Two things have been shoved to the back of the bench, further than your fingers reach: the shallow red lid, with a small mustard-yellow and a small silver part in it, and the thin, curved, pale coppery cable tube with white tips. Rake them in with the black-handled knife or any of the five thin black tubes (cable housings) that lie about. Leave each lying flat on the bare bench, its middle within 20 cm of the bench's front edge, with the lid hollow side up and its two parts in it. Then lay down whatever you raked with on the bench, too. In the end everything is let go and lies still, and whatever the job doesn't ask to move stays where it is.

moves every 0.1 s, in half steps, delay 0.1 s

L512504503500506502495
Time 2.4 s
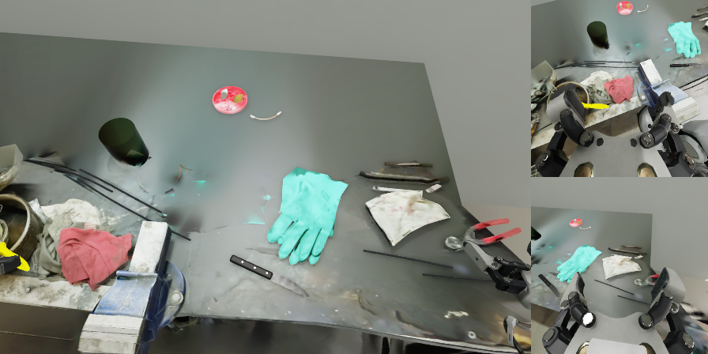C560 R592630302484529594599504516121e607665185 L393622295539556573589498454120e369637190

L525508506498512504500
L549518509497522506489
L563522512497528508491
L541518506497518506494
L541518506497520506489e489464507
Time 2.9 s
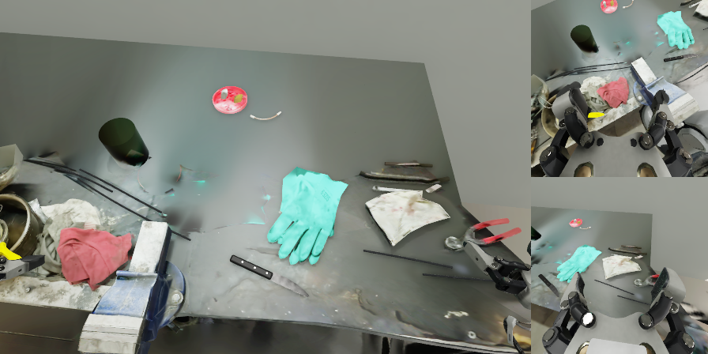C560 R592630302484529594599504516121e607665185 L402625297547558566581502441108e367633193

L557520510497528508490e484450518
L545520510495522509493
L545522510495520509489
L558522512497526508490
L547518507497522508494
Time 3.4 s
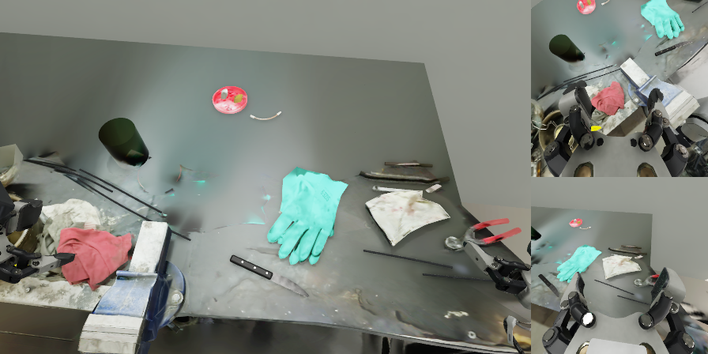C560 R592630302484529594599504516121e607665185 L415628300555563555567505426092e364624197

L545520508495522509489
L557522510495528509490
L547522507497522506493
L545524508497520508489
L555526511495526511490
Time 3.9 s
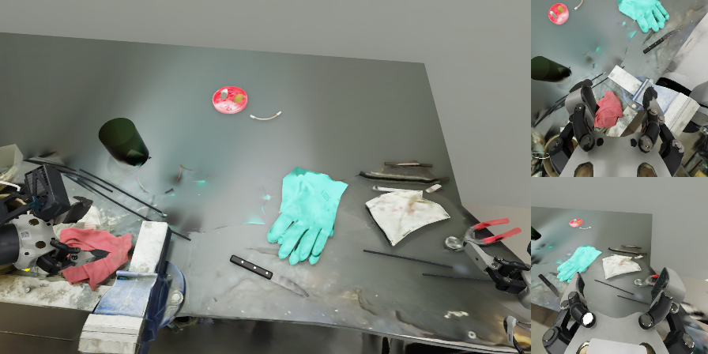C560 R592630302484529594599504516121e607665185 L428633302561568541550507413078e363613206

L545522508495522509494
L543526508497522508489
L555530509497526510490
L545526506495522509493
L543528506497522508489
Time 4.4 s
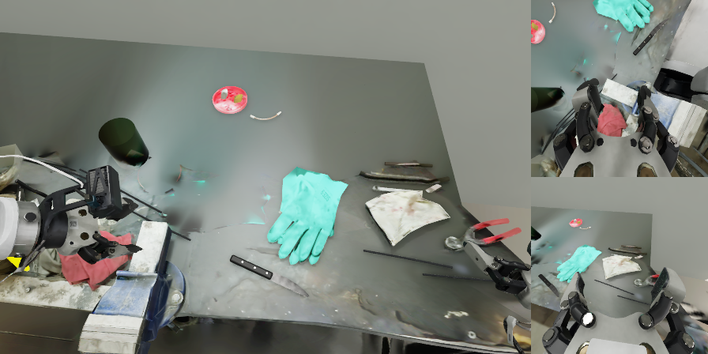C560 R592630302484529594599504516121e607665185 L441638304564573525529508405061e366599218

L551534507497526510490
L544530502495522509494
L543534504497520508492
L551538505497524508492
L548532501497522508495
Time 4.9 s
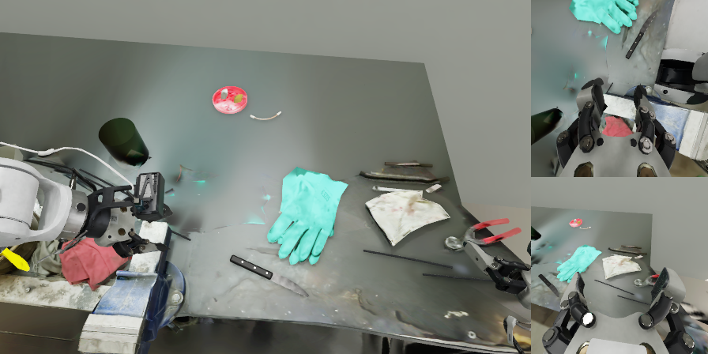C560 R592630302484529594599504516121e607665185 L453645305562578511509507401047e373590231

L544536502497522508500
L552542501497526508500
L548540499497522508500
L546540499497522508500
L548546497497524508500
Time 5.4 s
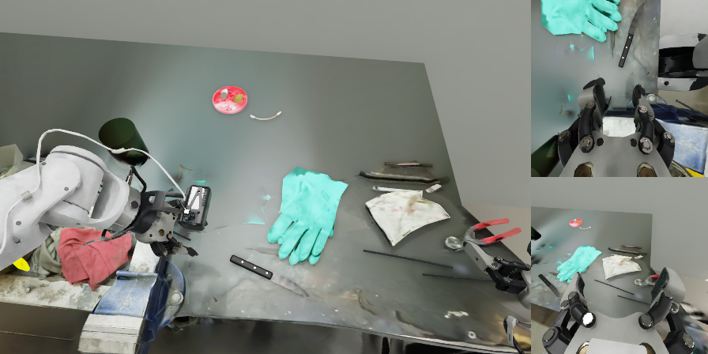C560 R592630302484529594599504516121e607665185 L465654305557582497488505401044e384587245

L548546495497524506500
L542542496497520506500
L530536497499516508500
L520528500501512508500
L518522500498510504500
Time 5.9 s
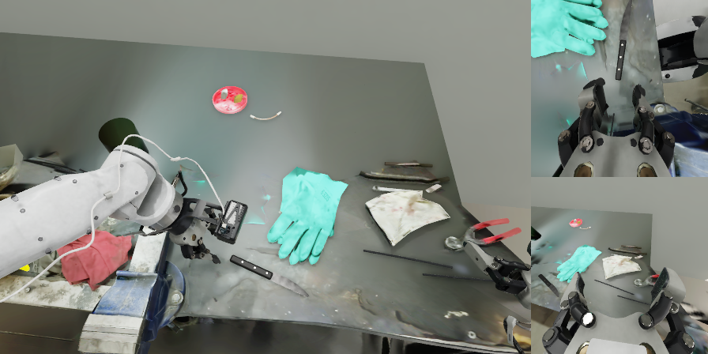C560 R592630302484529594599504516121e607665185 L476664304551585486470502405044e398583255

L514522499498508504500e542484516
L504516502501506506500
L506510501
L508510501500504502500
L508512499
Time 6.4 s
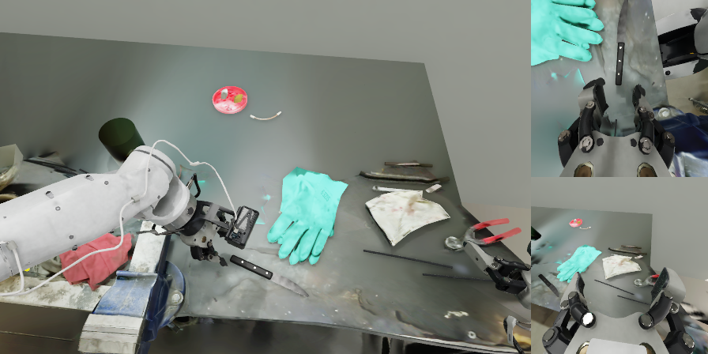C560 R592630302484529594599504516121e607665185 L479668304548586482464500407044e405581258

L506510499498504502500
L506510499e523492506
L504508502500504502500
L504506504
L504504502
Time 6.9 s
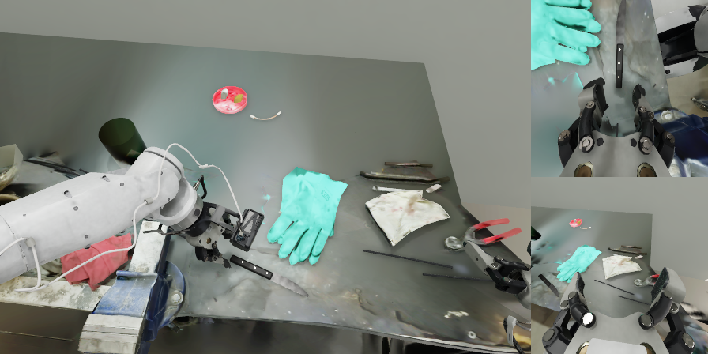C560 R592630302484529594599504516121e607665185 L481670303547586480462499408044e409580259

Le510490501
Le510490499
L496500504
hold
hold
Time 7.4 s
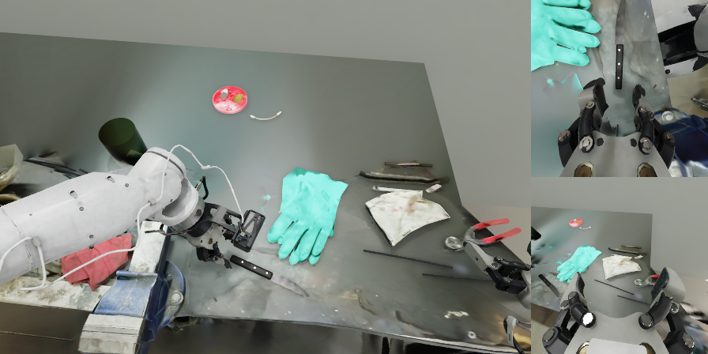C560 R592630302484529594599504516121e607665185 L481670303547586479461499408044e410580260

hold
hold
L500516500
L504532500500502498500
L504548496498504496492
L506546495498504496492
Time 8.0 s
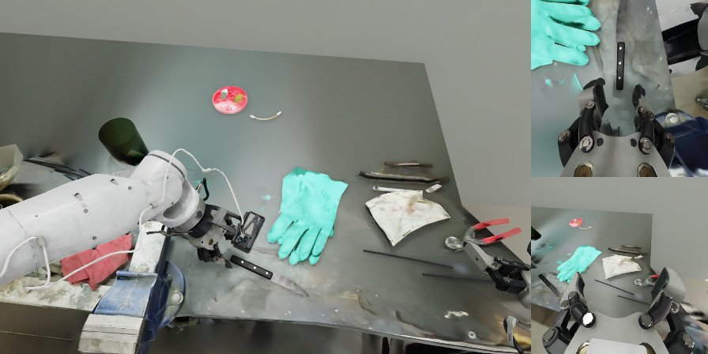C560 R592630302484529594599504516121e607665185 L481674304547586480460500408043e410581261

L504538496498502496495e519512512
L504520498e525494508
L498518498
L500516502
L500520500
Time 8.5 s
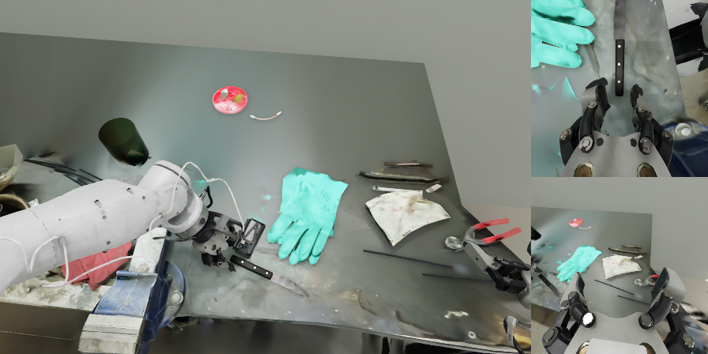C560 R592630302484529594599504516121e607665185 L482681304549584478459500409037e413584263

L500516498e521496506
L500512498e524492504
L498510500
L498512500
L500512498
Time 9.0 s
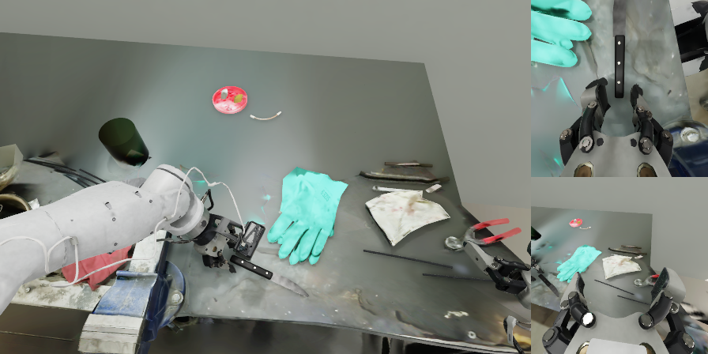C560 R592630302484529594599504516121e607665185 L482684304549584478459500409037e416584264

L500514496e522496504
L500510498e528492503
L498504500
hold
hold
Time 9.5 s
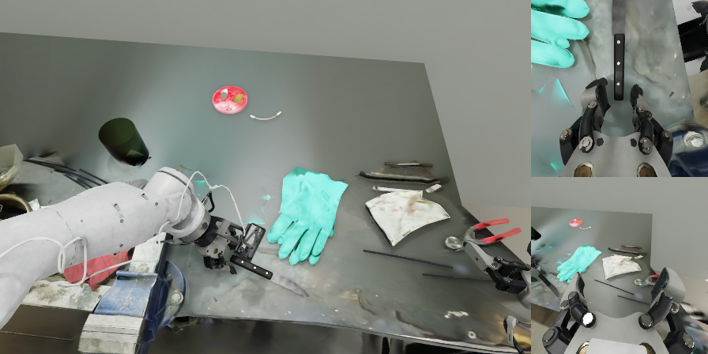C560 R592630302484529594599504516121e607665185 L482686303549584478459500409037e419583264

hold
L498502500500500500463
L498502500500502500463
L500502498498502500476
L500502498498500500484
